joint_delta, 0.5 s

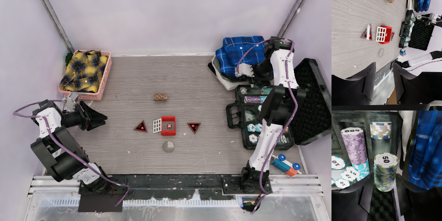R joints -12 127 124 -80 -8 -104, 451 -413 128, 14 12 -98, 99 3 15, 38. L joints 37 83 55 -63 63 8, 244 304 159, 53 -71 -46, 18 -44 88, 33. Camera -179 21 955, 50 2 -87, 0 -100 -2

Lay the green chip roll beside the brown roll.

R726396403588537734488 L500500500500500500501
